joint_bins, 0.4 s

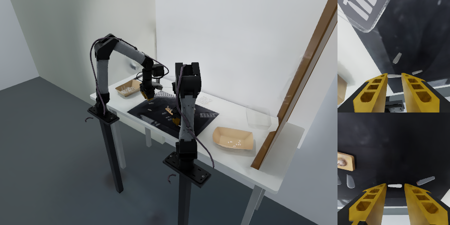R joints 43 104 60 -48 0 42, 216 -106 12, -2 -1 -100, 2 -100 1, 34. L joints -25 99 62 -56 1 -12, 257 191 44, -4 1 -100, -22 -97 0, 26. Camera -539 -682 777, 61 54 -58, 66 -75 -1

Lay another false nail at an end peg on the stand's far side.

128 128 128 128 128 128 91 121 147 165 100 132 174 58
